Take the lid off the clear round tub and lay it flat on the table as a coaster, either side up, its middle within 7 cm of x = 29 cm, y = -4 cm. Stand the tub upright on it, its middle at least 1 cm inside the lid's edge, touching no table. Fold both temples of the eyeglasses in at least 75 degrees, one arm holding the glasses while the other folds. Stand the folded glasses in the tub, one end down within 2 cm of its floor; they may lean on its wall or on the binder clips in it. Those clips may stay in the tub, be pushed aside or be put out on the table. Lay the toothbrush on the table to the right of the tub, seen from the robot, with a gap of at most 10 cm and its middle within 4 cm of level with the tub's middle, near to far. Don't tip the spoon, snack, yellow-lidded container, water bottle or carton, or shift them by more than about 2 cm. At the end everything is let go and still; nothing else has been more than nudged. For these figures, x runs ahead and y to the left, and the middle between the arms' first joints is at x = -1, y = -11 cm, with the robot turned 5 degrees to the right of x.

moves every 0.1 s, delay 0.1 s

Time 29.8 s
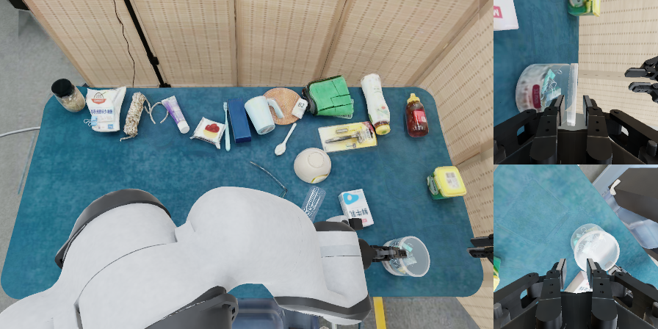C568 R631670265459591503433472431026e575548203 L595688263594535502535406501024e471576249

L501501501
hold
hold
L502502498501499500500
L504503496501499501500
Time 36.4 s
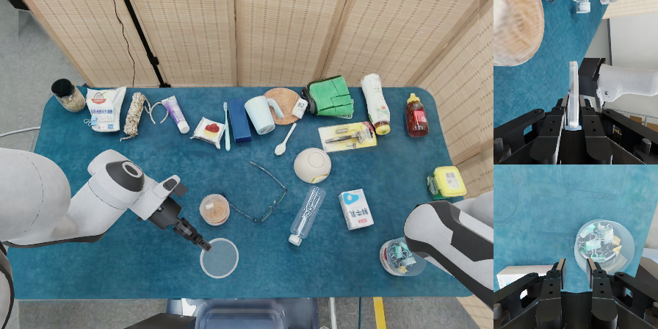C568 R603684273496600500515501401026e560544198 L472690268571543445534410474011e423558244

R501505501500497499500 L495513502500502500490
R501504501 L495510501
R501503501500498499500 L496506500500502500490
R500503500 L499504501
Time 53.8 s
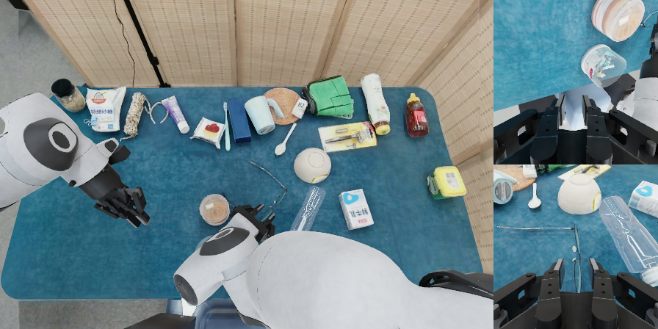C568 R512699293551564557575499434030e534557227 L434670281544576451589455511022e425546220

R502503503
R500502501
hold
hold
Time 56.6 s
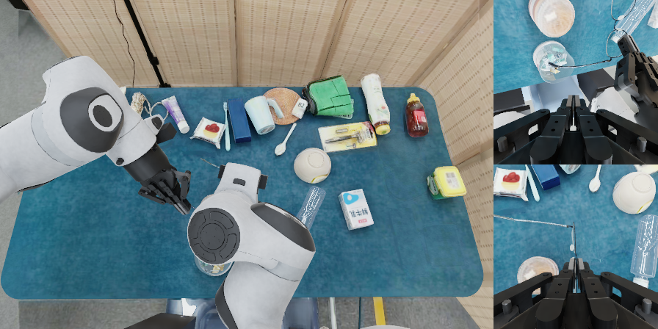C568 R496667294511592537597499475003e545544193 L464651284543576451589456511001e431544211

R494497499497496502497 L505501499
R493496500498496502497 L505502498
R495497499498498501497 L504502499
R498498499 L502501500
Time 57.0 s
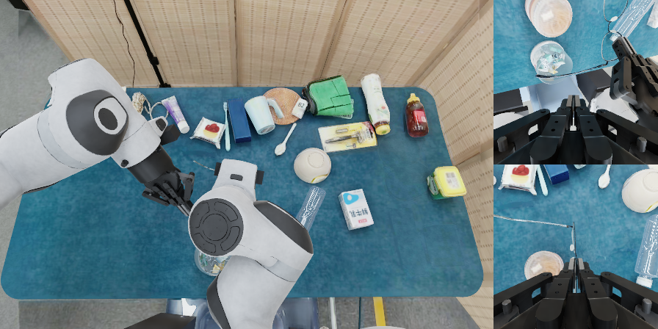C568 R493666294507594534598501480003e545544193 L466652284543576451589456511001e431544211

hold
hold
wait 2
L499511495
L498522490
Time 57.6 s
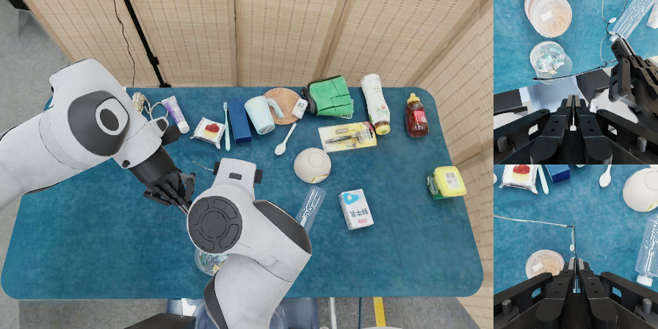C568 R493665294507594533598500480003e545544193 L466652284543576451589456511001e432544211

L497530488
L498528491
L502522505
L506519516
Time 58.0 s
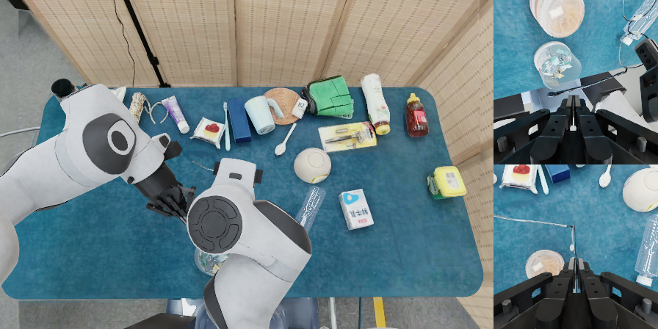C568 R493665294507594533598500480003e545544193 L465663280543576451589456511001e431545214

L509516524
L509514524
L509512523
L511513523
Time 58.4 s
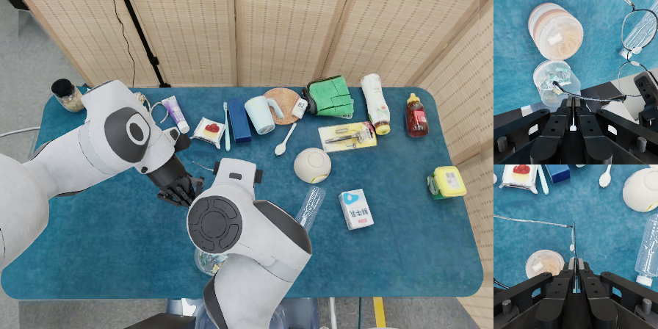C568 R493665294507594533598500480003e545544193 L469669289544576451589456511001e431547225

L515513520
L518513518
L522510514
L523509513
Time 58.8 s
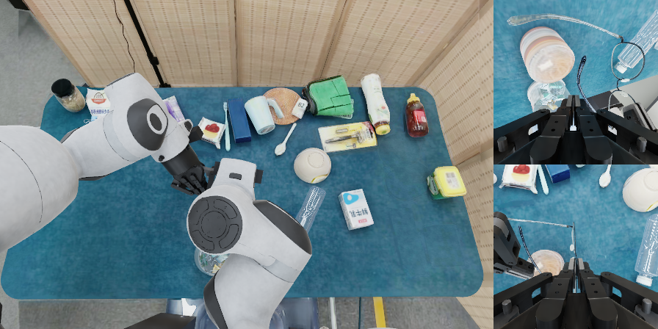C568 R493665294507594533598500480003e545544193 L475674296543576451589456511001e432551234

L526506505
L527503499
L516500497
L504500499
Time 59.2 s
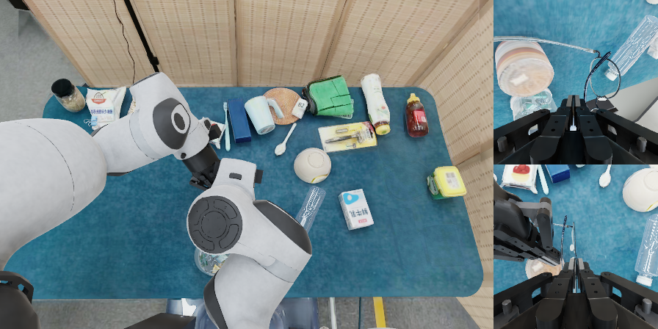C568 R493665293507594533598500480003e545544193 L485676298543576451589456511001e434553238

R498500500 L487497508
L479494515
L477493522
L482494524
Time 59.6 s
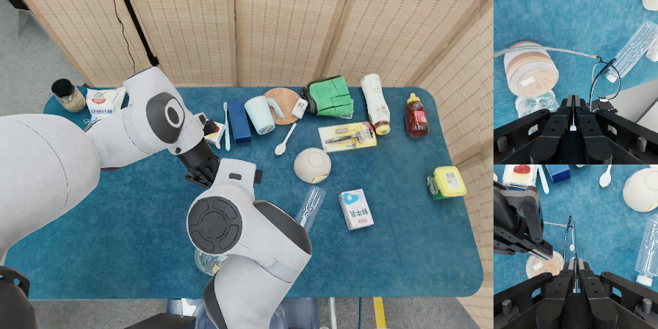C568 R493665293506594533598500480003e545544193 L481675302544576452589456511001e433554239

L491498527
L494498529
L497504530
L500509528
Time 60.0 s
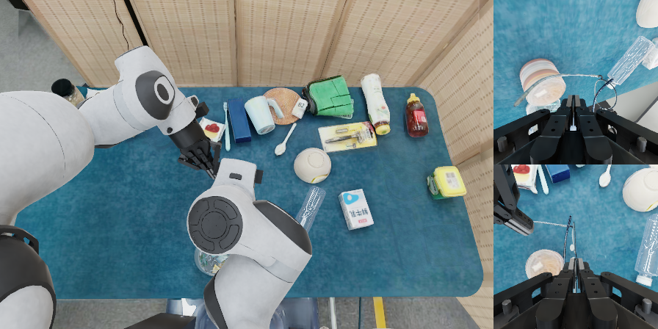C568 R493665293507594533598500480003e545544193 L477673314544576452589456511001e432559246

L503516526
L503518525
L501522511
L500526497
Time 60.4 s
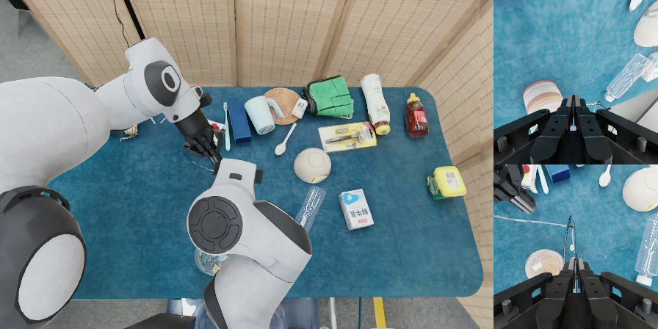C568 R493665293507594533598500480003e545544193 L478680324544576451589456511001e432566255

L498519483
L497509478
L495493475
L495486473
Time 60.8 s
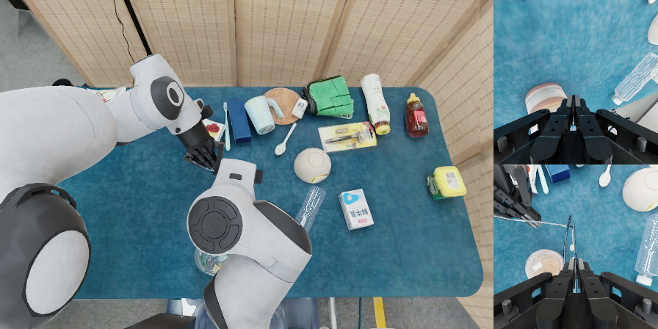C568 R493665293507594533598500480003e545544193 L477686318543575450589456511001e432565254

L498484472
L500486472
L501493483
L504495487
